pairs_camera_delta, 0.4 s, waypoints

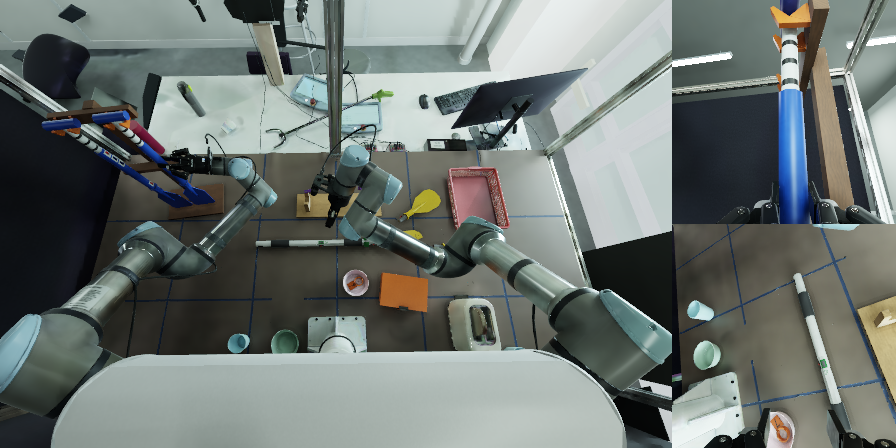R -21 -17 979, -25 57 78, 24 -74 62, 56. L -662 -236 990, -93 1 -38, -15 -93 34, 29. Camera 1276, -1 -32 -95

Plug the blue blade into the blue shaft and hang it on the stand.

R: position x=+0 y=+0 z=+0 grip=+1 | L: position x=+1 y=+1 z=+3 rotation rx=+0.0 ry=+0.0 rz=+0.1 grip=-29
